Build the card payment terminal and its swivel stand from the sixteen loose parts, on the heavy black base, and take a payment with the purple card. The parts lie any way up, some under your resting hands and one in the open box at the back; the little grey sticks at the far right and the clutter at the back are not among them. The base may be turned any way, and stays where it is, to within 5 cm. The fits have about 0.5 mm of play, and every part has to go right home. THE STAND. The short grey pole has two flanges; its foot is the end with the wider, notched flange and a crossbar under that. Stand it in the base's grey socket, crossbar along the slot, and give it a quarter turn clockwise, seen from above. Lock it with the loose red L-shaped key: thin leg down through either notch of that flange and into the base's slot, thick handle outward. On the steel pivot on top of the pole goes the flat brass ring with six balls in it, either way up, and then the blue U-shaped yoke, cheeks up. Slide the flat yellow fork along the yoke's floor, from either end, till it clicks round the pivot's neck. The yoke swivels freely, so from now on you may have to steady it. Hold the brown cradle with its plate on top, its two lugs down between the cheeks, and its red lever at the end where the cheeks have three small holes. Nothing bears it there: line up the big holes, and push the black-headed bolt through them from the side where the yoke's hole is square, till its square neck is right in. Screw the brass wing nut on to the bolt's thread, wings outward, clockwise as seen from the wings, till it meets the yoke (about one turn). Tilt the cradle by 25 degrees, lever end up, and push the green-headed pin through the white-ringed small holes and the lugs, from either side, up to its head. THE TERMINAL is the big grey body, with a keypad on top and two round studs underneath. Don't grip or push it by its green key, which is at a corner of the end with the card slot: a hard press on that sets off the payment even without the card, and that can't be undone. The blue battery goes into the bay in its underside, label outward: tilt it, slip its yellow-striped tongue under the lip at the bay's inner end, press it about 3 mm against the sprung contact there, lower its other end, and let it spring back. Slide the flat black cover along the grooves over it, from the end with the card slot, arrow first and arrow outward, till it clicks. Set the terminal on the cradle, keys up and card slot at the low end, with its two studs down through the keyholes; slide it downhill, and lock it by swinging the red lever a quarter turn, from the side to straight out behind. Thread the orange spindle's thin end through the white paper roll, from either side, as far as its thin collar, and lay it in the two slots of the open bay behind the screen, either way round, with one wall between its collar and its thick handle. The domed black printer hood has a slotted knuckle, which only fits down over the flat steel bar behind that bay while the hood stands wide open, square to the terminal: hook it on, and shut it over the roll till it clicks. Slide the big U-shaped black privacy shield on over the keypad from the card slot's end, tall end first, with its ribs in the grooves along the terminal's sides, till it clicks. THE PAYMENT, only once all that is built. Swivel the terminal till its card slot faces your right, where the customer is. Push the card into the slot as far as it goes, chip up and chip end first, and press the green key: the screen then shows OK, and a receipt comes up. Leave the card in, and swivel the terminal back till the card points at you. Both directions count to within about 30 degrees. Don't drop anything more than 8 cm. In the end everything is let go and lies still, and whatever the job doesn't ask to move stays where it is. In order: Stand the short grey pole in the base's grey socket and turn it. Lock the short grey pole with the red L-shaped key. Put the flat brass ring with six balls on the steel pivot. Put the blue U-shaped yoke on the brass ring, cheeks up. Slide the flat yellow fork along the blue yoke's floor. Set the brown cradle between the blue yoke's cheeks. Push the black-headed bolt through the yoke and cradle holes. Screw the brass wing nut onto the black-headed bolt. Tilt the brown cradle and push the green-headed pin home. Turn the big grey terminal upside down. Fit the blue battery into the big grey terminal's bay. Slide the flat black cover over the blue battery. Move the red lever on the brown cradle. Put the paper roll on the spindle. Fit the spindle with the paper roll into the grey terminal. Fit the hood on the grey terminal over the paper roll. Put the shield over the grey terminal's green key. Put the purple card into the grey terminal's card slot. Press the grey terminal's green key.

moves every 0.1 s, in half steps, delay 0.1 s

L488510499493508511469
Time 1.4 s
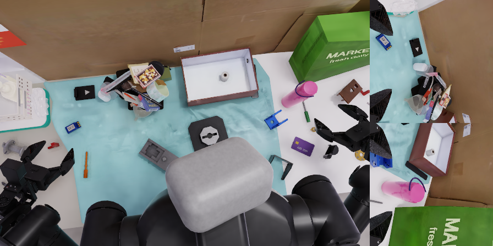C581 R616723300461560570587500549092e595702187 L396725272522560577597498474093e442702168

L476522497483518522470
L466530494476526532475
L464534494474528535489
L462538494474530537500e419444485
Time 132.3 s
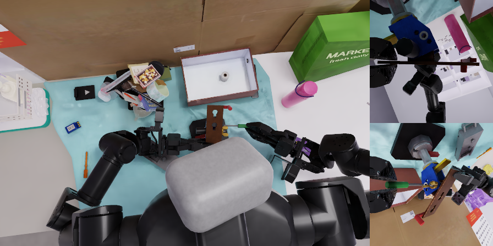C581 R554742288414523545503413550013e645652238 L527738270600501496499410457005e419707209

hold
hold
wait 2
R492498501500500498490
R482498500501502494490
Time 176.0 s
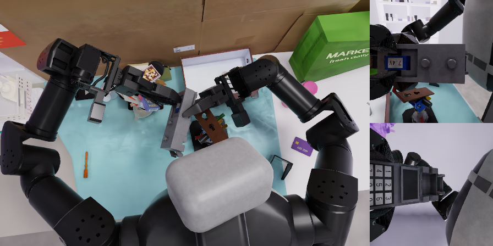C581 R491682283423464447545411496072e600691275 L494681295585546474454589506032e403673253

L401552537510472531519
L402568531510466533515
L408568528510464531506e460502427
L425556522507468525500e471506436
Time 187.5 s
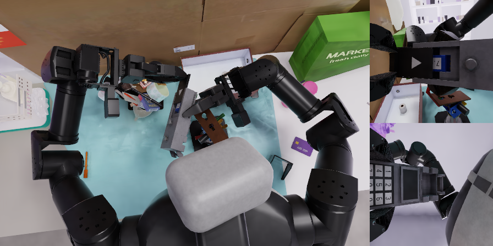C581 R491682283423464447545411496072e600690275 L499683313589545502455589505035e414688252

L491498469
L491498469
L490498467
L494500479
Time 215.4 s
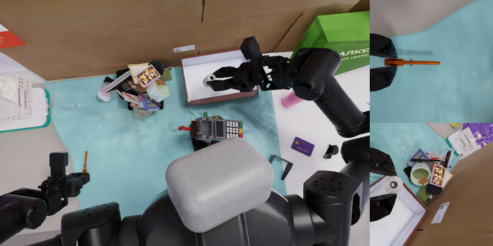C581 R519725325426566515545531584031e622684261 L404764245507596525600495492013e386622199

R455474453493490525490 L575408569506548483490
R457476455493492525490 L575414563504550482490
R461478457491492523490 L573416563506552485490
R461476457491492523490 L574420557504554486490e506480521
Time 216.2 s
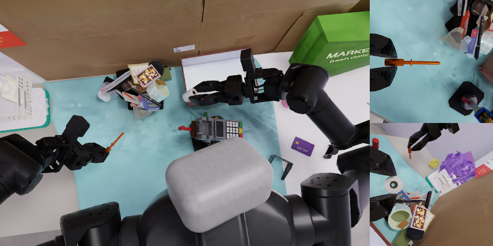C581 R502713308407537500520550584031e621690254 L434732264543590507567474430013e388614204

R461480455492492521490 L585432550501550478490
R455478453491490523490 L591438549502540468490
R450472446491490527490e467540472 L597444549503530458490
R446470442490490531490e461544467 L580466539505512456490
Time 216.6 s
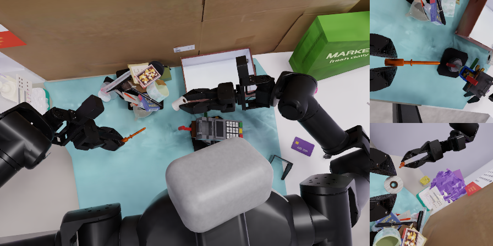C581 R493707299402521492505557582031e618695250 L451719272559580489535463414013e384627211

R444466441490488533490 L564482536507498457490
R466484462494492519490 L529498513503496478490
R489502487497498506490 L510502501499498494490
R500504500
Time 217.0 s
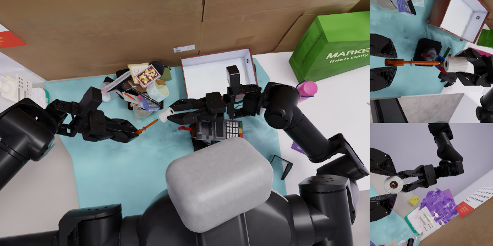C581 R485702291401503486490560579031e612702246 L461716277575566491525459412013e382639213

hold
hold
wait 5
L510496503
L517492506502498498490
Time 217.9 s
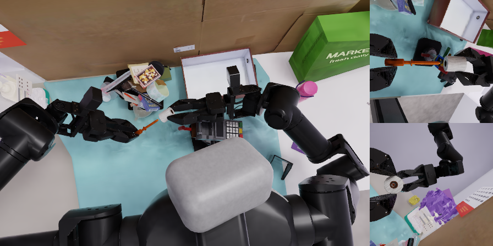C581 R485702291401503486490560579031e612702245 L462716277574566490525459412013e382639213

L515492506e500510500
L504498502
hold
hold
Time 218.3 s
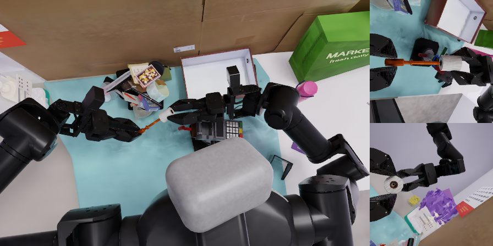C581 R485702291401503486490560579031e612702245 L464715278575565492525460412013e382642212

hold
L502500500
L504498502
L506496505
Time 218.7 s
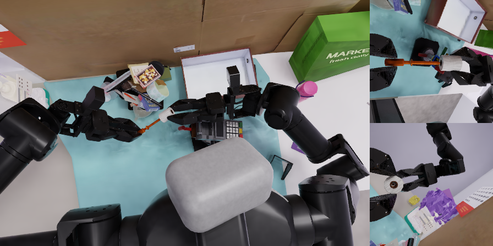C581 R485702291401503486490560579031e612702245 L464715278575565492525460412013e382642212

L506496505
L506496505
L506496505
L506494505
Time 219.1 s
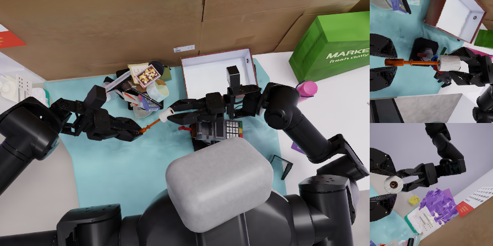C581 R485702291401503486490560579031e612702245 L465715279575565492525460412013e382645213

L506494505
L506496505
L506496505
L502496502
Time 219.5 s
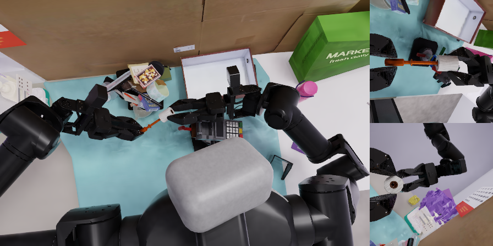C581 R485702291401503486490560579031e612702245 L466714279575566492525459412014e382647213

hold
hold
hold
L509494505
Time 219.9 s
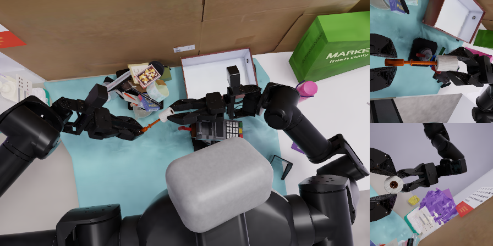C581 R485702291401503486490560579031e612702245 L466714279575566492525460412014e382648214

L519490510
L525486513
L524486515
L523486513
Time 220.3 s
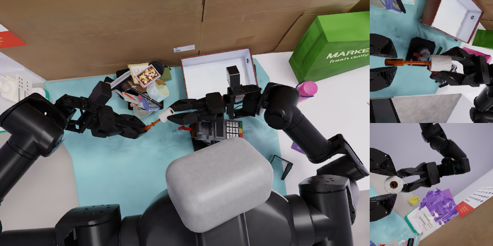C581 R485702291401503486490560579031e612702245 L469713281575566491526459412014e383654216

L525486513
L523486513
L525486513
L517490510
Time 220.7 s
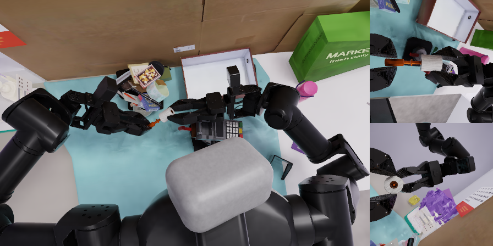C581 R485702291401503486491560579031e612702245 L473711283575566492526459413014e385661220

L513492506
L506496501
hold
hold
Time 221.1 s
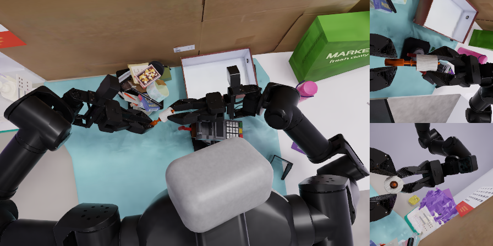C581 R485702291401503486490560579031e612702245 L474710284575566492526460412013e386663222

L504498500
L506496503
L508496503
L508496503
L508496503
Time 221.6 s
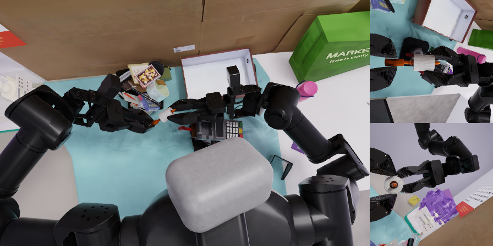C581 R485702291401503486490560579031e612702245 L475709284575566492525460412013e386664223

L506496503
L506498503
L500500500
hold
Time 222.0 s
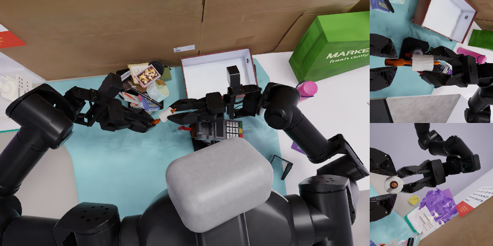C581 R485702291401503486491560579031e612702245 L476709284575566492526460412013e386665224

hold
hold
hold
R500500500500500500514
R500500500500500500514
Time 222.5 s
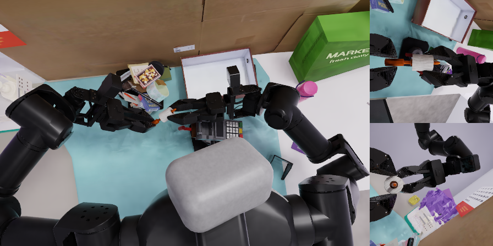C581 R485702291401503486490560579031e612702245 L476709284575566492525460412014e386664223

R500500500500500500513
R500498500500500500506
hold
hold
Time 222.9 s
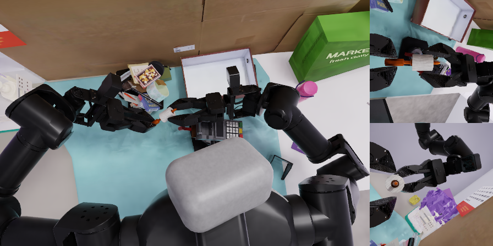C581 R485703291401503486491560579044e612702245 L476708284575565492525460412014e386664223

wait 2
R534496506
R567496512
R601500516505498494500
R615502511507494489500
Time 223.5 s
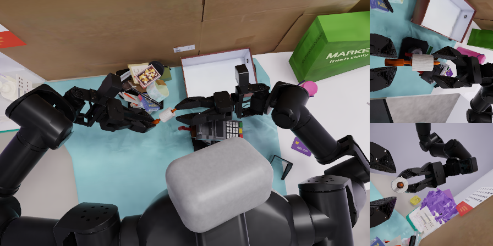C581 R494702291401504485490560579044e618697244 L476709284575565492525460412014e386665223

R624514504512490481500 L521476492489490495490
R623526496514486480500e560434485 L542450487478480485490
R620538488515482478500e550438486 L560440487474474477490
R618542485511480477500 L564448487468468476490
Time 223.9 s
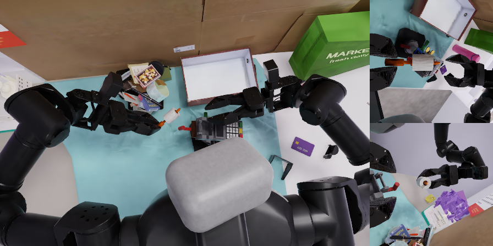C581 R518705290404516476488554583044e631684242 L482703282580560492530448420014e388667225

R619546483509480475500 L567464481465468474490e495496477
R617548483507480475500 L565476481465466474490e483476458
R599546483504482478500 L547502477468472482490
R582544485504484482500e511476495 L541508475476482485490
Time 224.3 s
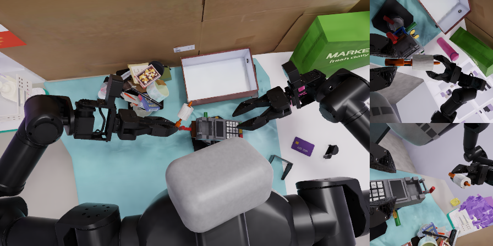C581 R541714286413533463484551584044e639671240 L495696279590543500535427442014e388669222

R545526491501492490500e503496494 L536506482479482488490
R514510500 L538506482480482486490
L549514477474478481490
L562522471467472476490
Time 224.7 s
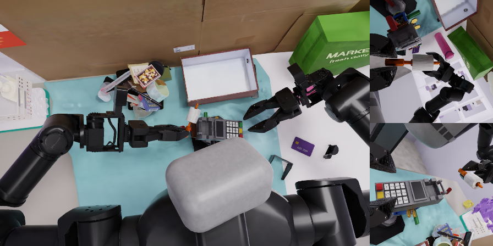C581 R549718285417539459483551584044e640669240 L503697276594534508534415459014e387670214

L569538464461470473490
L573546462461468473490
L566558467465472476490
L560560469468476476490
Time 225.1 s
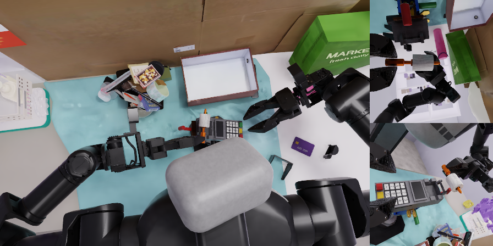C581 R549718285417539459483551584044e640669240 L516705271595522522525404487014e392678203

L534538484481486486490
L513512491493496495490
hold
L500498504
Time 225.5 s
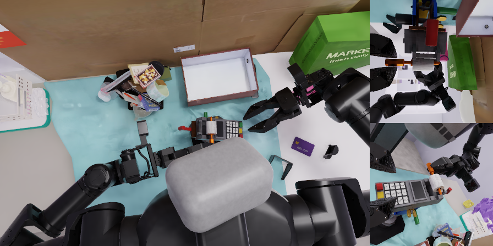C581 R549718285417539459483551584044e640669240 L521712268595517528518402500014e397685196

L500498504
L500498504
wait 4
L496506500500502504490
L494516499499504510490
L490522499499502508490
L490522499
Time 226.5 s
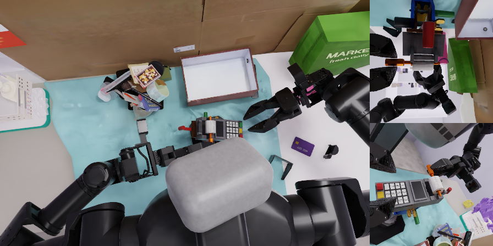C581 R549718285417539459483551584044e640669239 L521713269594520527521402500014e397685197

L492518497
L496510496
L500504496
L500504496
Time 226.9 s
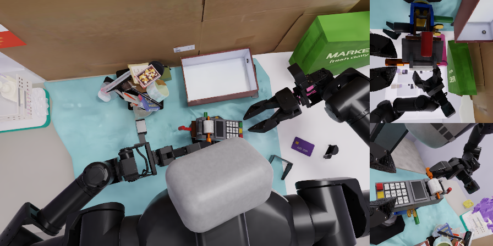C581 R549718285417539459483551584044e640669239 L519715269594521527522402500014e397685197

L500504496
L500502496
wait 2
L498504498
L496506498
L496508500
L498506500
L498504502
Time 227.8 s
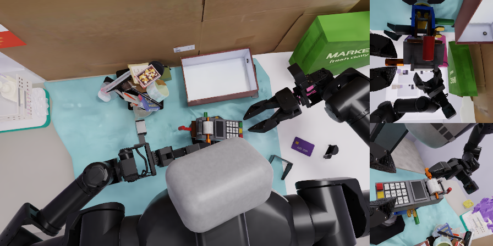C581 R549718285417539459483551584044e640669239 L519716268594521527522402500014e396684197

L498504500
L496506500
L498504500
L496506500
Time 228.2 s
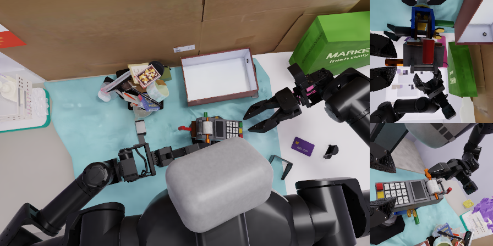C581 R549718285417539459483551584044e640669239 L519717268594521527522402500014e396684197

L496506500
L496508502
L498506502
L498504502
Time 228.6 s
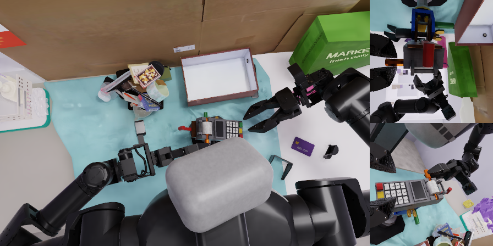C581 R549718285417539459483551584044e640669239 L518718268594521527522402500013e396684197

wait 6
L500500500
hold
hold
hold
R530514497504496484533 L500500500500500500514
R559528493508494469533 L500500500500500500510
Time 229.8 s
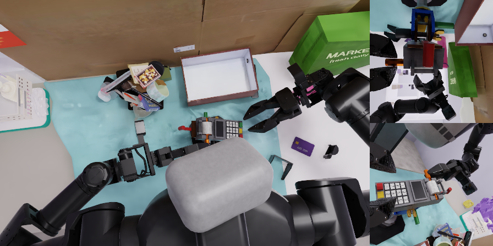C581 R550719285418541459484552584047e640667240 L518718268594521527522402500014e396684197

R584536489509492455526 L482496496500500500508
R594542485510492449510 L465490490
R601546483508492447500 L455486487
R603546478504490446500e504496484 L455486485
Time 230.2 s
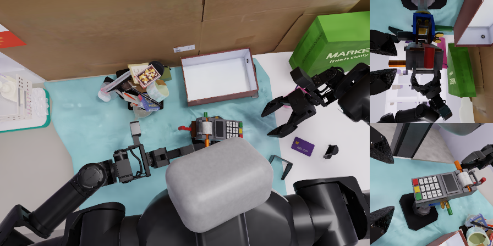C581 R567727284438567460496549587077e644651241 L513718267594521527522402500022e393679197

R603548476504494448500e503526472 L475492489
R599546477504496450500 L493498495
R606552474502500450500 L502494498
R608554472501504452500 L502494500
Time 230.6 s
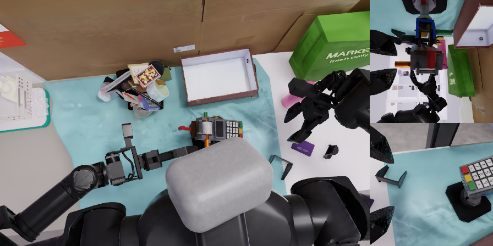C581 R590737280470587460512545588077e645651238 L509717266594522527523403500022e389671197

R606556470503514458500 L502494500
R604558468505518460500 L502494500
R605560464512524465500 L502494500
R607560466520524468500 L502496500
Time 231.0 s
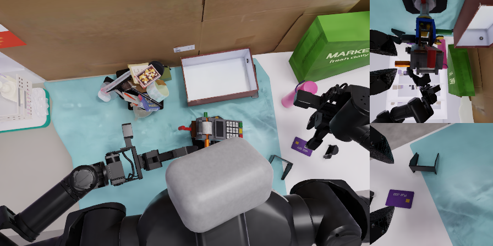C581 R613749275494594466535534588077e645655231 L509717266594521527522403500022e389671197

R607560462524520468500
R607558464524514467500
R590550466519508472500
R578544469515504476500
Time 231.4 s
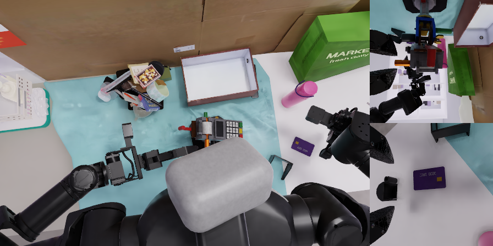C581 R636760270514598483550508586077e644659215 L509716266594521527522402500022e389671197

R542526481506502487500
R510510487
hold
hold
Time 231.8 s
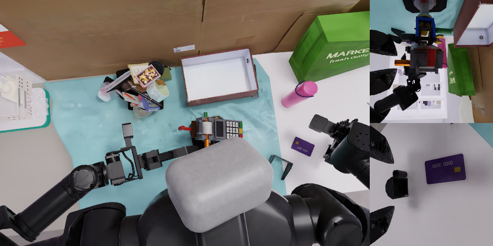C581 R644765267522597487552499585077e643661210 L509716266594521527522402500022e389671197

hold
R500514498
R502526496500498500500
R503534494500496500500
R503534494498496500500
